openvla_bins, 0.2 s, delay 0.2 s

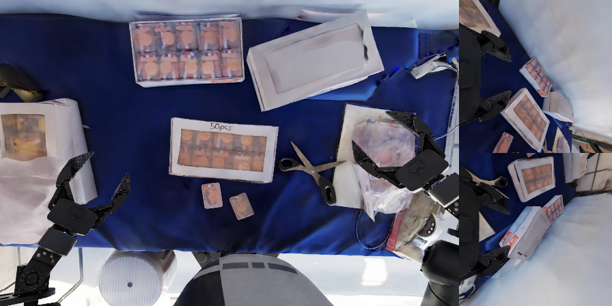R 310 -61 578, -46 -71 54, 64 -68 -35, 85. L -270 20 591, 34 -80 49, 77 54 35, 81. Camera 783, 0 8 -100

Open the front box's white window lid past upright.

117 134 135 132 143 104 218 135 128 133 134 116 144 201
